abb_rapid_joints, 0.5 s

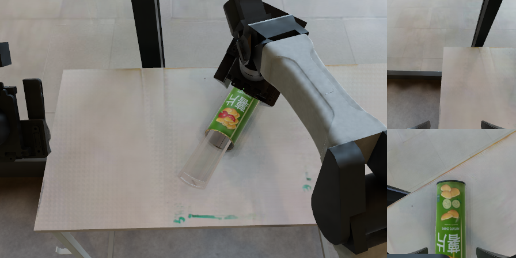R joints 18 138 129 -55 16 45, 526 -100 109, 48 -14 -86, -48 -87 -13, 73. L joints 1 73 72 -41 -1 -1, 340 257 258, 74 2 -67, 3 -100 1, 74. Camera 42 8 763, 52 -1 -85, -1 -100 0
T_ROB_R: MoveAbsJ [17.8,138.2,128.7,-54.7,16.2,44.8], vmax, fine, tool0;
T_ROB_R: g_MoveTo 73.0;
T_ROB_L: MoveAbsJ [1.0,72.7,71.6,-40.9,-0.6,-0.9], vmax, fine, tool0;
T_ROB_L: g_MoveTo 74.0;

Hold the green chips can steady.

T_ROB_R: MoveAbsJ [18.8,142.8,120.9,-43.4,16.9,46.4], vmax, fine, tool0;
